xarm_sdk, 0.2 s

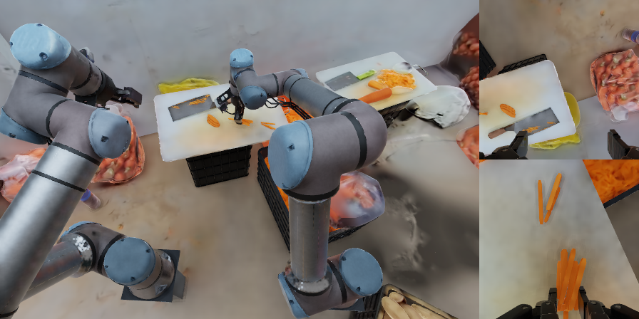R 595 37 490, 6 2 -100, -99 12 -5, 26. L 381 365 778, 47 1 -89, 1 100 2, 88. Camera -134 13 1310, 54 2 -84, 4 -100 1
right.set_servo_cartesian([595.2, 36.9, 489.8, -177.0, 1.7, -97.1])
right.set_gripper_position(252)
left.set_servo_cartesian([381.2, 364.8, 778.2, 178.6, 27.7, 178.6])
left.set_gripper_position(850)

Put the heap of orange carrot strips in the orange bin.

right.set_servo_cartesian([597.0, 35.3, 491.5, -176.8, 1.8, -97.1])
right.set_gripper_position(0)
left.set_servo_cartesian([381.2, 364.8, 778.3, 178.6, 27.7, 178.6])
